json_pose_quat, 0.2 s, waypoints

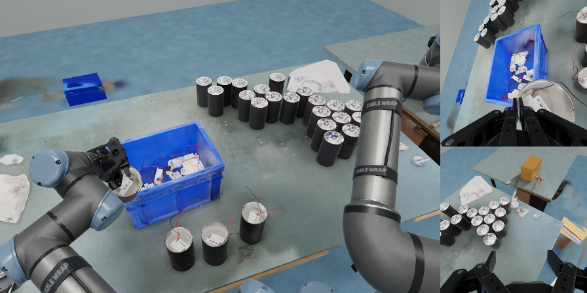R 344 -709 574, 36 -46 -81, -83 -56 -4, 88. L 484 199 426, 57 -33 -75, -82 -18 -54, 6. Camera -164 113 1103, 66 -24 -71, -34 -94 0
{"right": {"position": [0.344, -0.709, 0.574], "rotation": [0.125, 0.838, -0.451, 0.281], "gripper": 0.088}, "left": {"position": [0.484, 0.199, 0.426], "rotation": [0.075, -0.689, 0.634, -0.343], "gripper": 0.006}}

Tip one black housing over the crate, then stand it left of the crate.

{"right": {"position": [0.343, -0.710, 0.574], "rotation": [0.124, 0.839, -0.448, 0.284]}, "left": {"position": [0.562, 0.148, 0.460], "rotation": [0.220, -0.591, 0.651, -0.423], "gripper": 0.000}}
